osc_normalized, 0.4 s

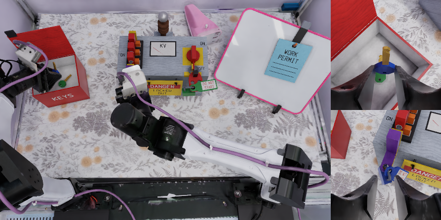R 291 113 247, 89 29 -35, 31 -95 -1, 26. L 402 384 161, 72 -51 -47, -57 -82 2, 25. Camera 22 27 893, 31 -1 -95, -3 -100 0

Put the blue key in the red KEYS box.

[0.000, -0.001, 0.019, 0.008, -0.006, -0.001, 0.39, -0.014, 0.032, -0.016, -0.006, 0.037, 0.025, 0.67]
